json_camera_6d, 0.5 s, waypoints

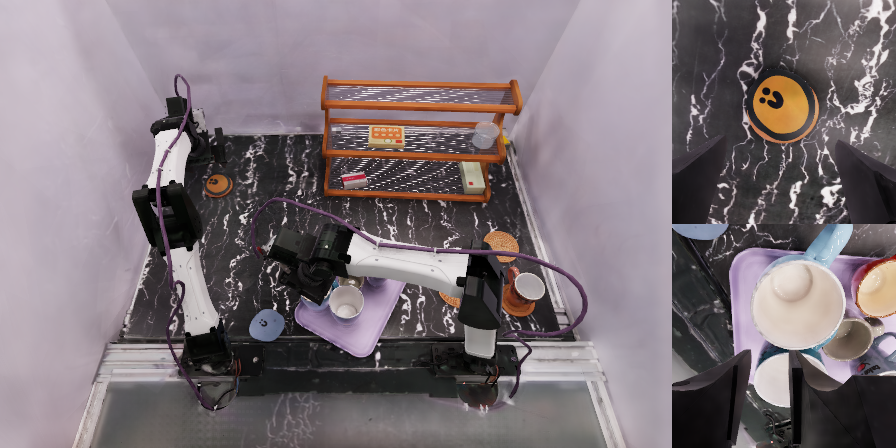R -46 150 836, -27 35 90, 45 -77 44, 26. L -383 -177 1099, -7 2 100, 98 -17 7, 90. Camera 942, -3 -52 -85
{"right": {"position": [-0.046, 0.150, 0.836], "rotation": [-0.848, -0.528, -0.054, 0.454, -0.774, 0.441], "gripper": 0.026}, "left": {"position": [-0.383, -0.177, 1.099], "rotation": [-0.174, -0.985, 0.004, 0.983, -0.173, 0.067], "gripper": 0.090}}

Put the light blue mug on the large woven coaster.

{"right": {"position": [-0.072, 0.153, 0.834], "rotation": [-0.870, -0.475, -0.131, 0.369, -0.805, 0.465], "gripper": 0.026}, "left": {"position": [-0.382, -0.175, 1.102], "rotation": [-0.167, -0.986, 0.011, 0.984, -0.166, 0.062], "gripper": 0.090}}
